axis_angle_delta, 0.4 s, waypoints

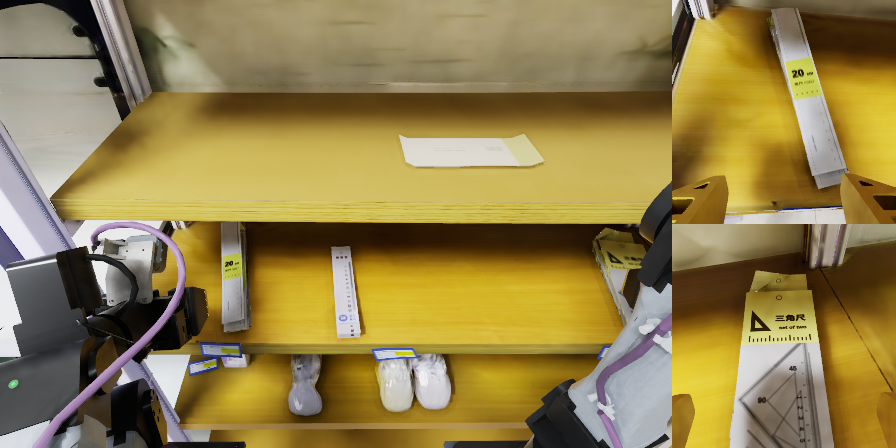R 221 -481 82, 87 -18 -47, -22 -98 -2, 89. L 179 228 104, 82 -11 -55, -4 -99 14, 53. Camera -155 6 526, 76 1 -65, 0 -100 -1

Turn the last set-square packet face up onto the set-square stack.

right position: 0.0 0.4 0.9; rotation: -0.35 -0.67 0.66 1.4; gripper: 9.1
left position: 0.0 0.0 0.0; gripper: 5.2
